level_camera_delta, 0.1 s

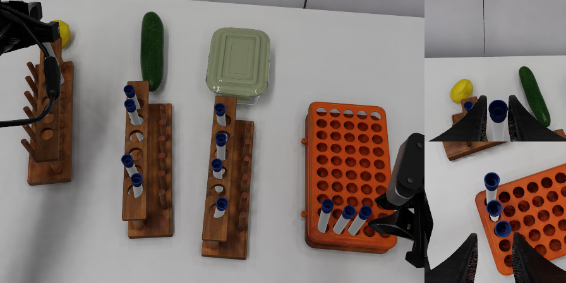R 218 600 229, -47 86 19, 40 2 92, 24. L -242 487 467, 17 53 83, 98 -5 -17, 15. Camera 739, 0 87 49, 100 0 0

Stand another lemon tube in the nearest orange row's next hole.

R492481496501496500501 L523492469496511501485
